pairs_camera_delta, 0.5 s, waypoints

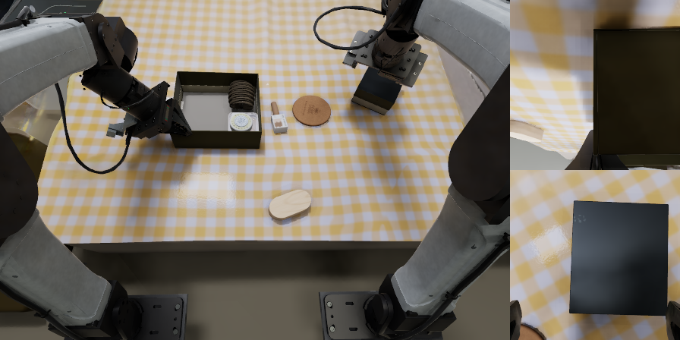R 273 -223 588, 23 0 97, 88 42 -21, 97. L -145 -80 547, 53 38 76, -4 -88 47, 2. Camera 551, 0 -41 -91

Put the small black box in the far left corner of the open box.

R: position x=+22 y=+5 z=+17 rotation rx=-0.4 ry=-0.5 rz=+0.8 grip=+1 | L: position x=+0 y=+0 z=+0 grip=-2
